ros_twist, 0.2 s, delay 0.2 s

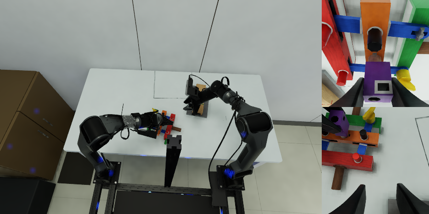R 333 -87 141, 6 57 -82, 99 -11 0, 36. L 267 53 99, 48 -13 -87, 25 97 -1, 30. Camera -179 21 1016, 49 3 -87, 4 -100 -1

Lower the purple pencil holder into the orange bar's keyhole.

right_twist: {linear: {x: 0.000, y: 0.000, z: 0.000}, angular: {x: 0.00, y: 0.00, z: 0.00}}
right_gripper: {position: 0.037}
left_twist: {linear: {x: 0.000, y: 0.000, z: -0.020}, angular: {x: 0.00, y: 0.00, z: 0.00}}
left_gripper: {position: 0.000}
